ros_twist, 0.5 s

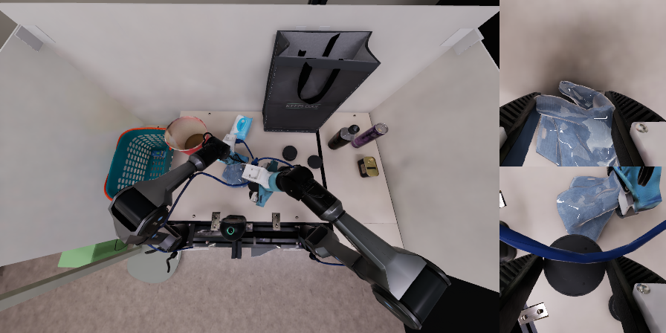R 205 -51 132, 12 37 -92, 94 -34 -1, 73. L 327 52 28, 13 -14 -98, -15 -98 12, 70. Camera 110 -25 690, 28 0 -96, 1 -100 0

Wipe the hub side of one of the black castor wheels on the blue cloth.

right_twist: {linear: {x: 0.000, y: 0.000, z: 0.000}, angular: {x: 0.00, y: 0.00, z: 0.00}}
right_gripper: {position: 0.055}
left_twist: {linear: {x: -0.052, y: 0.002, z: 0.002}, angular: {x: 0.00, y: 0.01, z: -0.21}}
left_gripper: {position: 0.050}
